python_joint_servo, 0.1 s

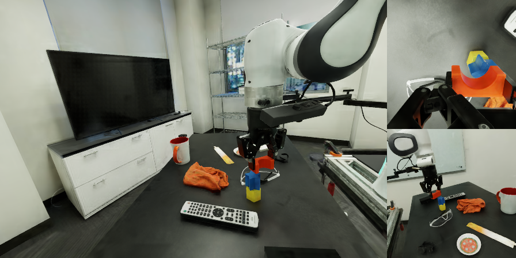R joints -12 -13 18 -163 5 150 60, 366 31 116, 1 0 -100, 86 52 1, 61. Camera 425 455 360, 28 -92 -28, -96 -25 -12
arm.servo_j([-0.207, -0.232, 0.317, -2.836, 0.096, 2.615, 1.044])
arm.gripper.move(0.061)

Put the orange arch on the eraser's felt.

arm.servo_j([-0.124, -0.243, 0.478, -2.805, 0.172, 2.568, 1.412])
arm.gripper.move(0.021)
